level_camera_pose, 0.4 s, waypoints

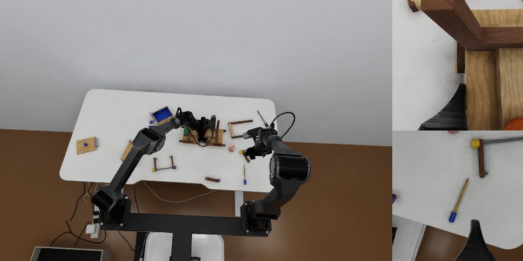R 310 1011 405, 2 100 7, 95 -4 31, 54. L 96 1148 576, 49 87 -5, -10 0 -99, 84. Camera 1200, 2 89 46, 100 -2 0
R578753351502600507595496531054 L524787394549587495490500401084

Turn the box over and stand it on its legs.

R578753351502600507595496531055 L523780393551586492495494400042
